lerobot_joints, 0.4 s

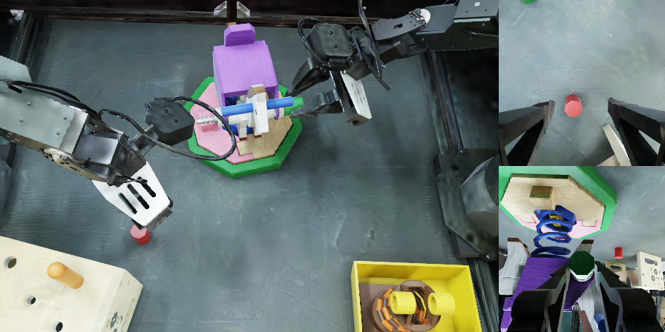R joints -36 -10 45 66 35 -101, 122 -104 138, -11 73 -67, -97 -23 -9, 26. L joints -10 -1 27 8 53 -57, -44 112 115, 7 -22 -97, -74 -67 10, 49. Camera -261 -11 699, 44 -4 -90, 1 -100 5
{"right_j1.pos": -36.2, "right_j2.pos": -9.6, "right_j3.pos": 44.8, "right_j4.pos": 66.1, "right_j5.pos": 34.6, "right_j6.pos": -101.0, "right_grip.pos": 44, "left_j1.pos": -9.5, "left_j2.pos": -1.4, "left_j3.pos": 26.6, "left_j4.pos": 7.5, "left_j5.pos": 53.2, "left_j6.pos": -56.7, "left_grip.pos": 83}

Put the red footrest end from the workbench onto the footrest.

{"right_j1.pos": -36.2, "right_j2.pos": -9.6, "right_j3.pos": 44.7, "right_j4.pos": 66.1, "right_j5.pos": 34.6, "right_j6.pos": -101.0, "right_grip.pos": 0, "left_j1.pos": -9.3, "left_j2.pos": 3.4, "left_j3.pos": 26.6, "left_j4.pos": 2.8, "left_j5.pos": 56.4, "left_j6.pos": -58.4, "left_grip.pos": 84}
